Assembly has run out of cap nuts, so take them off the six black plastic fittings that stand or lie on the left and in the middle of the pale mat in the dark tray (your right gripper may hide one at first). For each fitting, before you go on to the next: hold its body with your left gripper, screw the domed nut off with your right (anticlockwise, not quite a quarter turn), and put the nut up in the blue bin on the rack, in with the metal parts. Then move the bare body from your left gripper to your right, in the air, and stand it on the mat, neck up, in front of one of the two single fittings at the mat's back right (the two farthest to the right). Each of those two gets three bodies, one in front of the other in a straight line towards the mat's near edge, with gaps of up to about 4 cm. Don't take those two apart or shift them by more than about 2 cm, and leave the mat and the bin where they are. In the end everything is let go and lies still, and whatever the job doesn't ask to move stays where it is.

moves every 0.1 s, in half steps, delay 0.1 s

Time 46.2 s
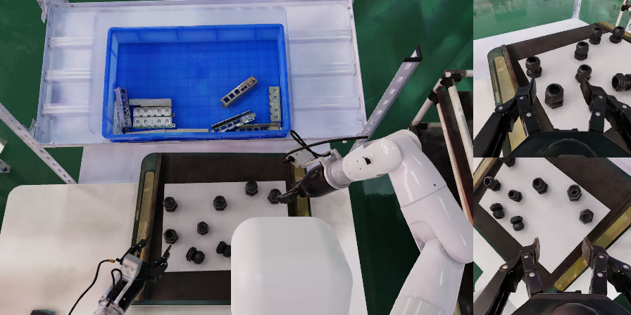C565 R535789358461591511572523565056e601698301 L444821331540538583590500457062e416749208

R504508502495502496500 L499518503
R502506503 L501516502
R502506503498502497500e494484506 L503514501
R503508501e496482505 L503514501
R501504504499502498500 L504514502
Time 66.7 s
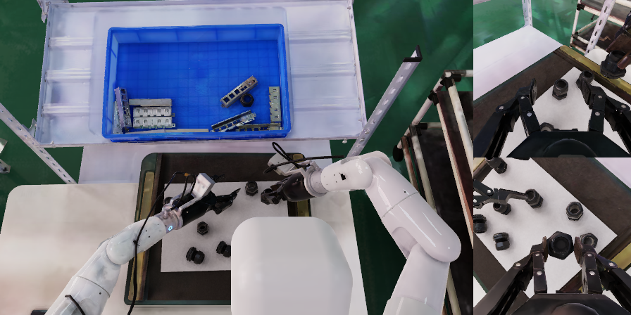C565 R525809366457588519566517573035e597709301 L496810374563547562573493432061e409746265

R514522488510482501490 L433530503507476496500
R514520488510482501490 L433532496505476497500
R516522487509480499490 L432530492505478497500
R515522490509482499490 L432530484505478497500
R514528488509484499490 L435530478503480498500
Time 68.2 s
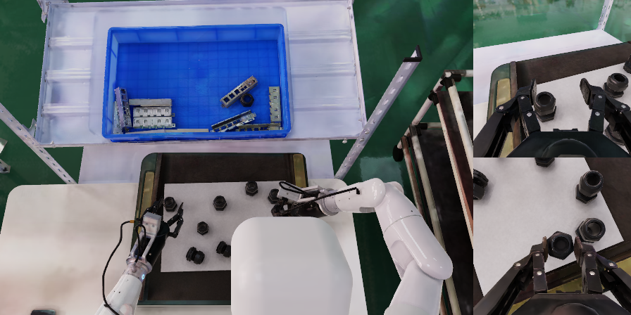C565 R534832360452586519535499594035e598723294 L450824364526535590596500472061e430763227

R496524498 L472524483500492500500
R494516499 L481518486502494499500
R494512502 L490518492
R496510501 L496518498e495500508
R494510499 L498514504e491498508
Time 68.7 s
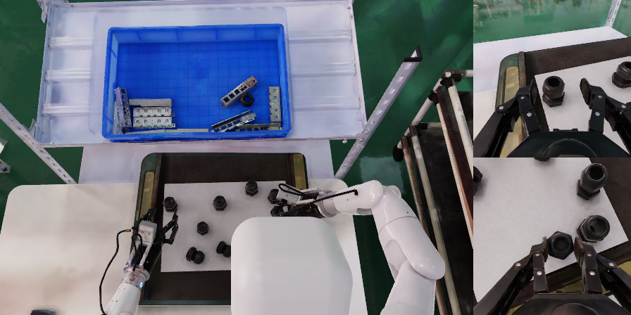C565 R533836360452586519535499594035e596726294 L446829361522534591597500476061e434764226

R494510499 L494516502
R496508501 L496514501
R497508499 L497512502
R496508498 L498510504
R496506498 L498502504
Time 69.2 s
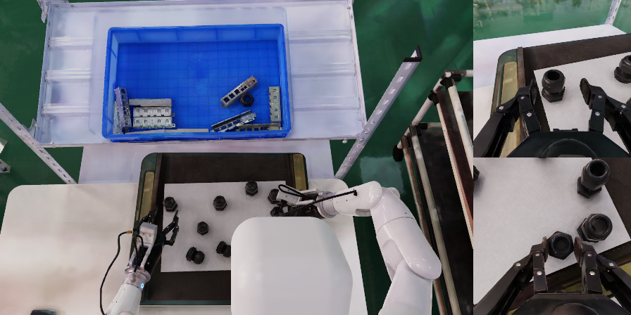C565 R533838360452586519535499594035e594727294 L446833361522535591597500476061e434764229

R496502501 L498498504
R496500501 L497498502
R496500501 L497498502
L497498502
L497498502
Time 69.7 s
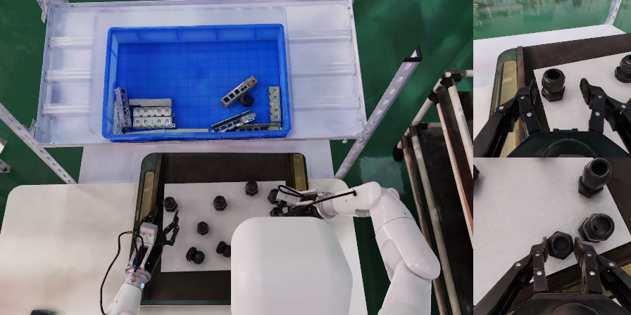C565 R533838360452586519535499594035e594727294 L446834361522534591597500477061e434764230

hold
hold
hold
R499506498500498500490 L500518514497498499500
R498514497 L503538529496498501500
R497512495 L507544536496500501500
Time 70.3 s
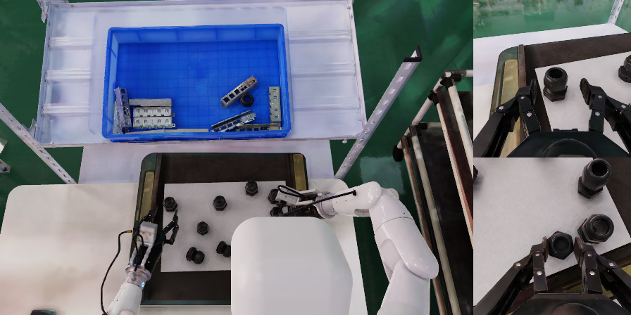C565 R533839361452586519535499594035e593728295 L445836362521535591597500478061e435765233

R498508497 L508542538496500501500
L505532530
R498502497 L503522519
L502512511
L500506507
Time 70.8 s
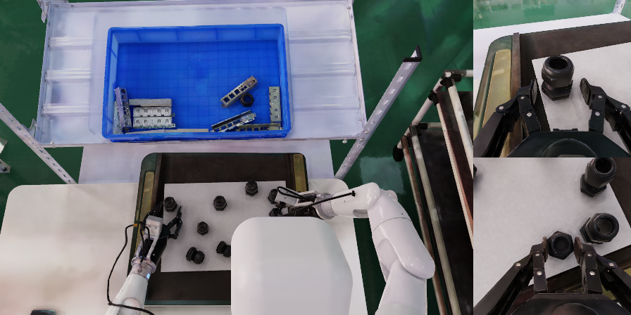C565 R533841360452586519535499594035e592729295 L446846368521538590597500477061e437765247

R500500500500500500522 L499502503502500499460
R500500500500500500522 L498500501500500500460
R500500500500500500518 L497498502500500500460e494500494
R500500500500500500505 L499502498500500500461
L498506494498500501461
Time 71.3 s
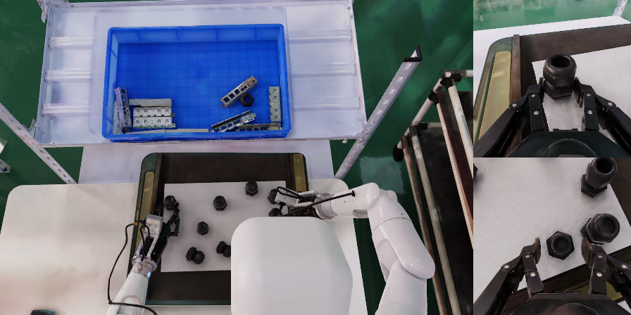C565 R532841360452585519535499594054e592729295 L446846369521537590598499478040e436764251

L498498501500500500461
L498502497
R500486500 L501504497
R500470500
R507458503 L501478502499504503490
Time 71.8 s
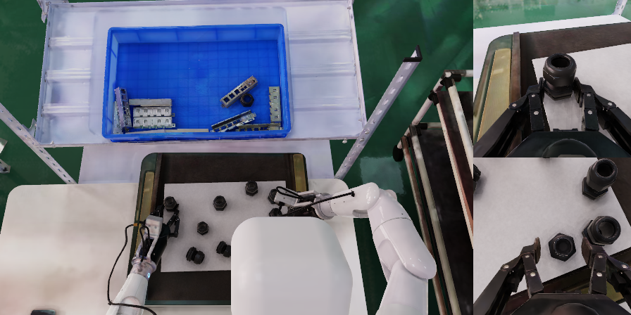C565 R531839360451585518535500594054e593728295 L446846369521538590598499478040e435764250

R508452502 L501456504499508503490
R504450502496504498500 L501444502500512507490
R501452502493508497500 L502444499498514508490
R498458504492512498500 L518444505499516510490
R498466504489516498500 L532454508498518511490
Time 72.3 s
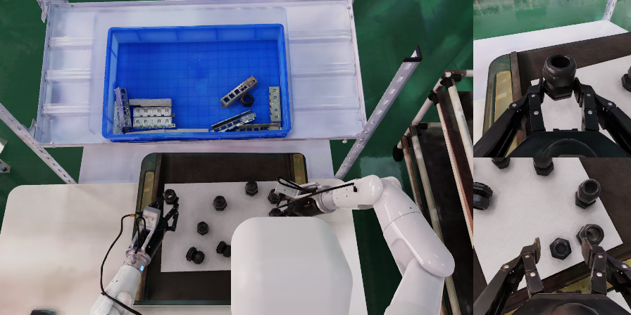C565 R531827360452586518540503592054e598720296 L448833371528538588595501470040e428763241

R496472505488520496500 L549468513498520508490
R492474505488520496500 L554478517501520509490
R491474504486520497500 L561484520500520507490
R492474505486522497500 L564488518500520507490e482486543
R492474505485520495500 L564490518500518507490
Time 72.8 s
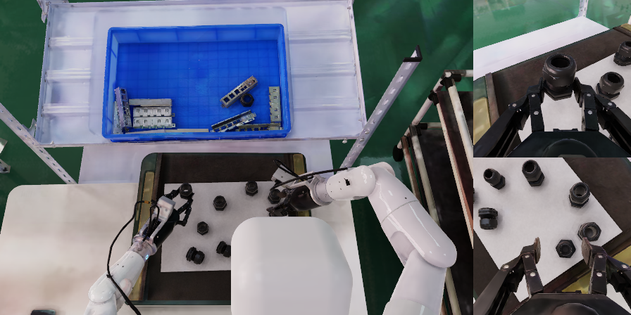C565 R529819362458589516558514580055e597714300 L463828374540542581588506453040e419758245

R491474504485520495500 L565492515500518507490
R490474507486522497500 L566490514502520506490
R492476505486520497500 L565490512502520506490
R492476505486520497500 L569492507499520506490
R489474505486522497500 L573492505497520507490
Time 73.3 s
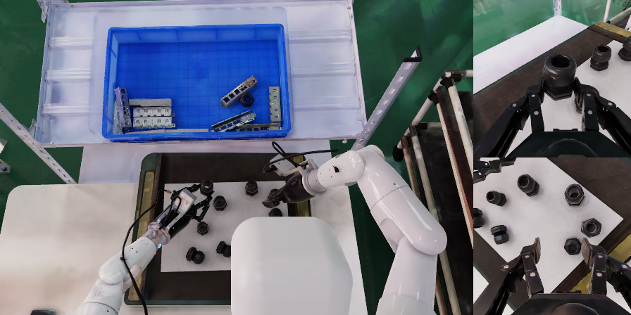C565 R527813363463592512574522564055e590707305 L480827375551545573578510439040e417755256

R492478503486520497500 L567490504498520508490
R492480503489516498500 L564488503501522509490
R496488501476552504500 L565488498501524509490
R500496500464590507500 L569490493498524508490
R504500499461600509500 L571490487498524508490
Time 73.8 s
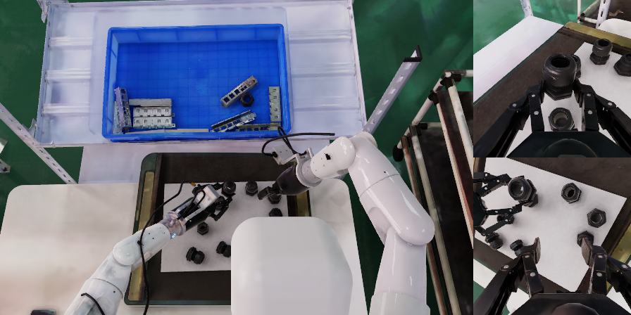C565 R525809363465593508591532527055e583703309 L497826374561551560564513424040e417750268

R500498500461598509500 L568488484497524509490
R501498502461598509500 L567488478497526509490
R500498500462598508500 L566482476499530510490
R500482500479554504500 L557470477496530512490
R502464503498508501500 L549454480496532512490
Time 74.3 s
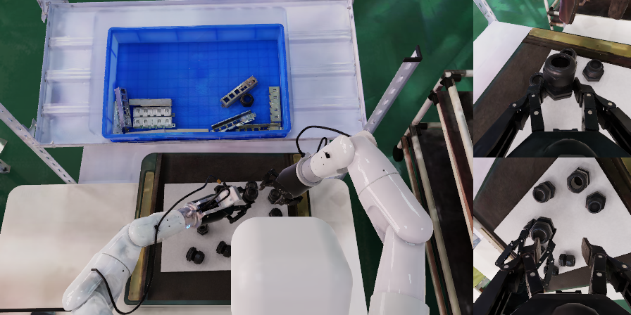C565 R525808362464593506570531436055e583702309 L513825367568559543543514411040e420743282

R502458503 L539436494500532512490
R503460501 L531434499499528510490
R502466499 L523444502500522507490
R503472501 L518452502501518504490
R502486499 L512476500499510503490
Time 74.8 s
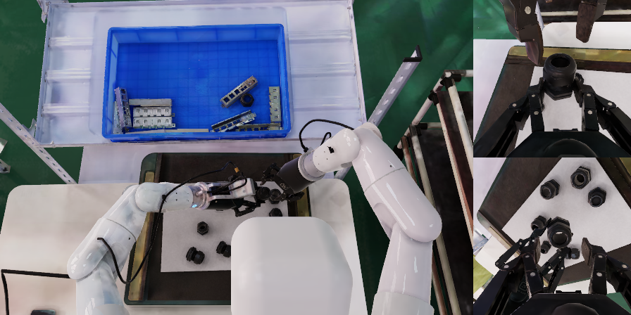C565 R525800363464593507569532435055e584697309 L520812364571566525519515403040e424731296

R503494501 L507490503
hold
hold
L503498498
L503498498
hold
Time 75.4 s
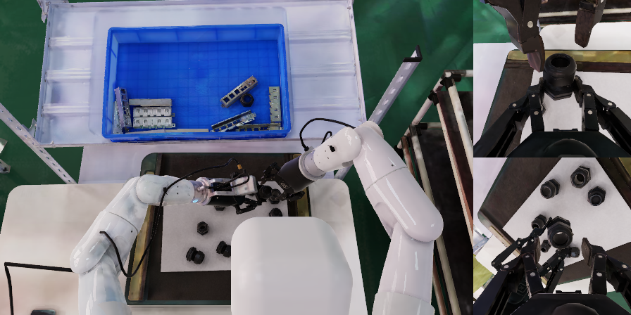C565 R525798362464593507569532435055e585696309 L521810364571567522516515403040e426728298

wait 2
R494512502
R491522501
R490524499
R494518502
R495514503
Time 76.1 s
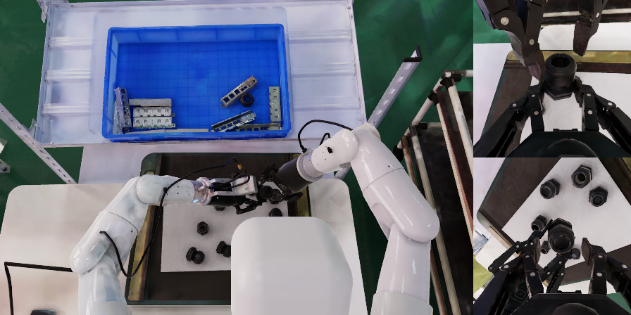C565 R524801363463593507569532435055e584698309 L521810364571567522516515403040e426728298

R496510501
R499508498
R500506500
R500506500
R500504500500500500460
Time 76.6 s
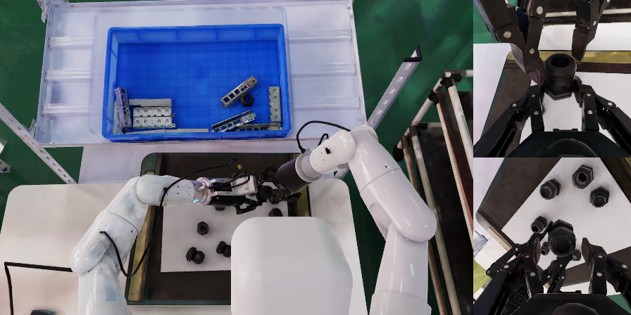C565 R524803363464593507569532435055e583698310 L521810364571567522516515403040e426728298

R499504498500500500460
R498502501500500500460
R498502501500500500461
R497502499500500500461
R499502498501500502461
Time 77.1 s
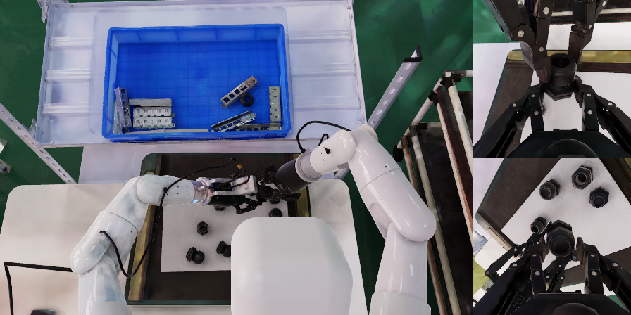C565 R524803363464593507569532435041e583699310 L521810364571567522516515403040e426728298

R500502500518456498490
R500500500533414493490
R499500498537406490490
R499502498537406490490
R499502498538406492490
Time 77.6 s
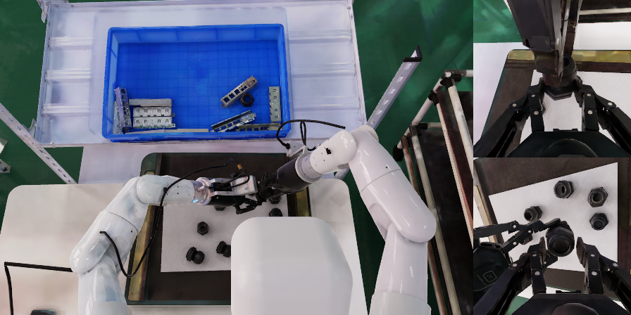C565 R524803364464593507593536495041e583699309 L521810364571567522516515403040e426728298

R501500497538406492490
R502500499539406491490
R502502499539404491490
R502500499520446494490
R503500498503492498490
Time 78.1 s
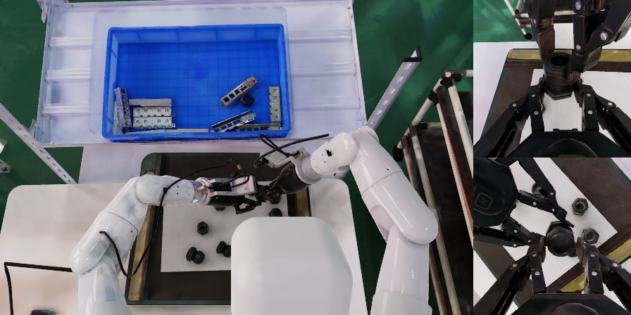C565 R523802365464593509562517577041e584700309 L521810364570567522516515403040e426728298

R508490497 L504498499
R511482498
R506486498
R502492499 L494506502
R500496500 L492506503
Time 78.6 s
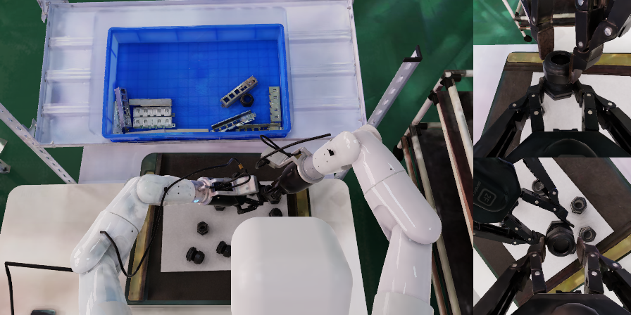C565 R525801364465593509561515578041e585699309 L522809364571566522516515402040e426728299

L494506502
L496504501
L496502501
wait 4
R508480497
R515458497
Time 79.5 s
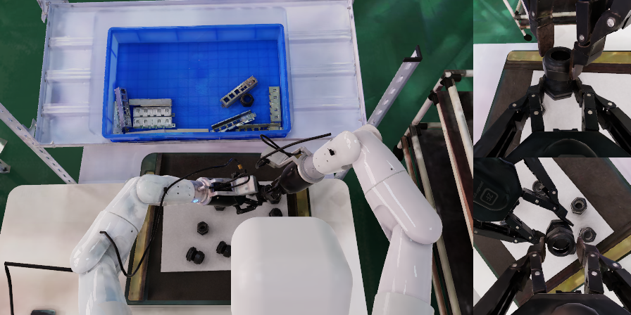C565 R525800364465593509561515578041e586698309 L521810364571567522516515403040e426728298

R513444508504502502490
R506438520508506505490
R500438529510508505490
R497438535512506507490
R495440539514506507490
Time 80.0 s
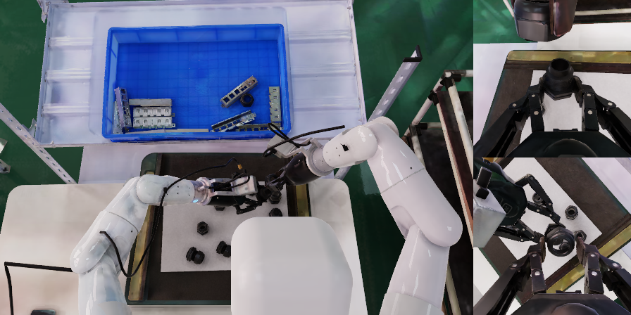C565 R526785368462591516563513576041e591692307 L521810364571567522516515403040e426728298

R495440537514508507490
R495440537513508506490
R497438540513508506490
R491440542513508506490 L501500502499498498490
R491444544512508507490 L501500502498496497490
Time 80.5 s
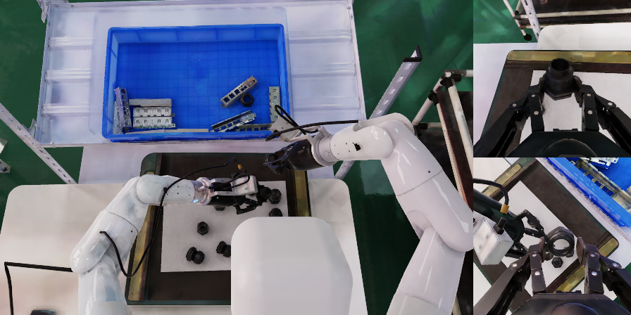C565 R525769377459586529568508573041e596687304 L521810364571567522516515403040e426728298

R484452549513508508490 L500500500496494498490
R480458554514508507490 L499502498496494498490
R475472557512508504490 L500502500498496497490
R468480561510506505490 L500504500495494496490
R462490563509504506490 L500500500495494496490
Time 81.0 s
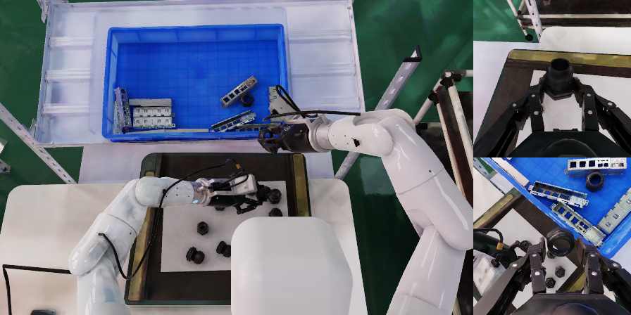C565 R520759390456580541572504569041e594685305 L521810365571566524521512403040e425729297

R464500562508506505490 L500500500496494498490
R462504558508506505490 L501500502498494497490
R460502560508504505490 L500502500498494497490
R463506560508504505490 L499504498496494498490
R460508560508506505490 L500500500496496498490
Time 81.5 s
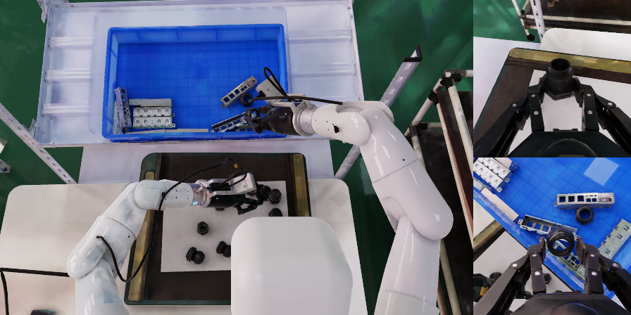C565 R511758406455575549575502566041e584688310 L521810365572565525526509404040e424730296

R464522555508506505490 L500502500496496498490
R463530553509506503490 L501502497496494498490
R471546543508506505490 L502500499497494495490
R473554535507504503490 L499502498498496497490
R483558528504504502490 L499504498496494498490
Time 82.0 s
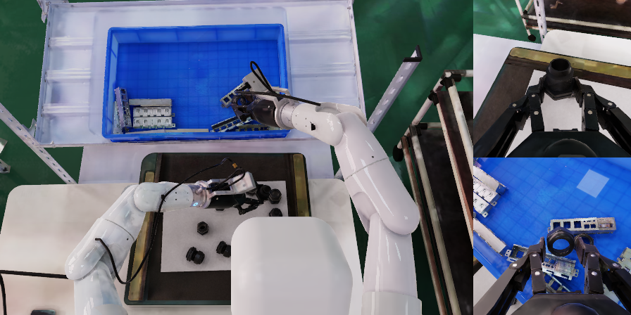C565 R503764420455569556578500562041e573694312 L521809365572564527530505405040e423731295

R479550523505502504490 L500500500496494498490
R486536512 L499502498496494498490
R494528502 L500504500498494497490
R498510501500500500515 L499504498498496497490
R500504500500500500515 L499504498496496498490e494498499
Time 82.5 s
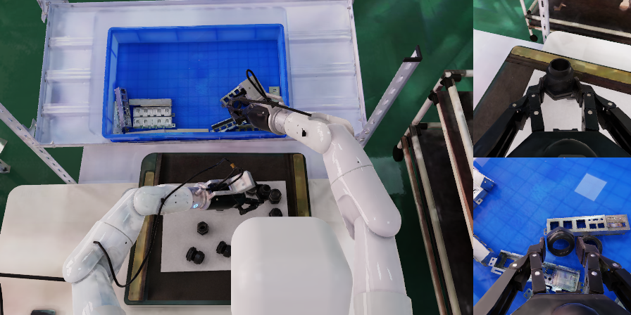C565 R500774423454567559579500561041e568701312 L521810365572563529535502406040e421731294

R505484492497500499512 L500500500496494498490
R511466483 L499500503496494498490
R521450477496500498500 L499498503498494497490
R529452471493500497500 L498500501498494497490
R532458462492500498500 L499502498498496497490
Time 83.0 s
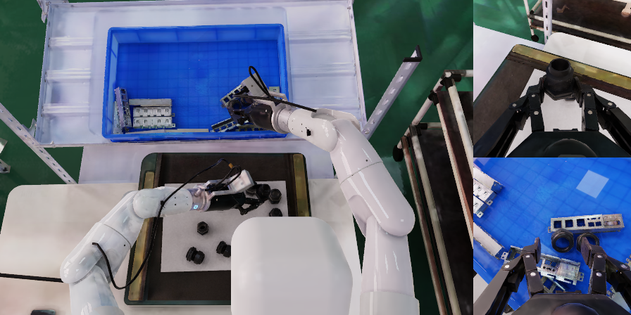C565 R502766419454568557579502561053e574696312 L521809365573562530540498408040e420731293

R534470454491500497500 L499504498496494498490
R540484448491500497500 L500500500495494496490
R540490448492500498500 L500500500498496497490
R546500446492500498500 L500502500496494498490
R543502445492500498500 L500502500496494498490
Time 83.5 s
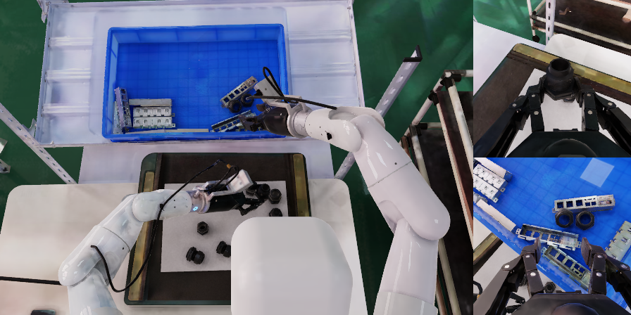C565 R511760407455573551579506561053e586689309 L521809365573561532544495410040e419732292

R540504445491500497500 L500502500498496497490
R539504443491500497500 L500502500496494498490
R537510443490500499500 L500502500496494498490
R535516444487502499500 L500500500498496497490
R529528445486502500500 L498500501498494497490
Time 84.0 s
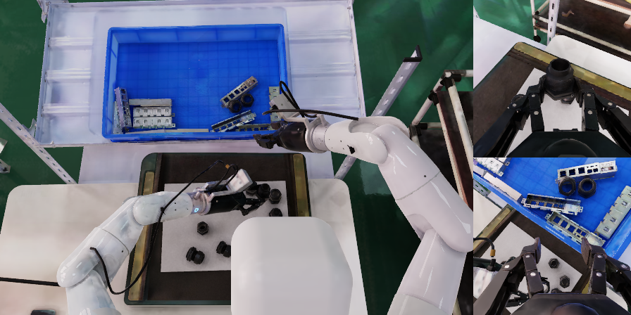C565 R520761392456578544579510561053e597687304 L522809365572560533547491412040e418733291

R521536448487500499500 L498502501496494498490
R516550451484500498500 L499502498496496498490
R509556456482500498500 L499502498496494498490
R507560460483500497500 L500502500498494497490
R501562461484500498500 L499502498498496497490
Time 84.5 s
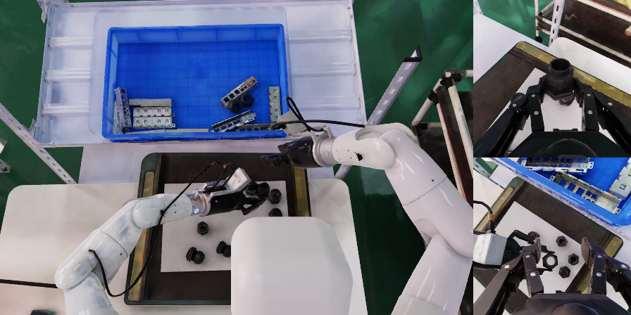C565 R525771380457584534579517558053e600689302 L521809366572560535552487415040e417733290

R499564462483500499500 L499502498495494496490
R501564461483500499500 L499500503496494498490
R498564463484500498500
R496562469486500497500
R494540480492500498500
